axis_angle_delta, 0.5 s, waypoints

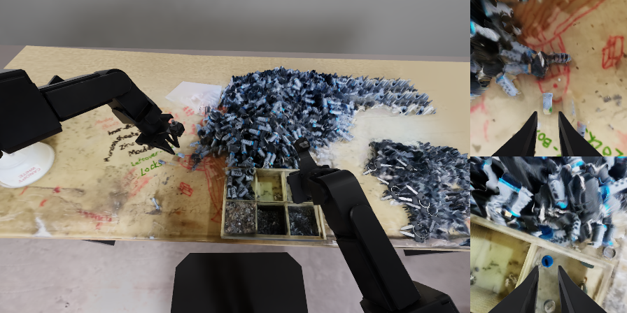R 430 -139 41, 46 15 -88, 31 -95 -1, 22. L 534 199 36, -16 -39 -91, -92 39 -1, 23. Base. Camera 216 25 559, 49 -1 -87, -1 -100 1

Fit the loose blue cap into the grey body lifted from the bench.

right position: -0.1 0.4 -1.4; rotation: 0.04 0.87 0.49 0.7
left position: 0.1 -0.1 -0.7; rotation: 0.12 -0.97 -0.20 0.2; gripper: 2.3
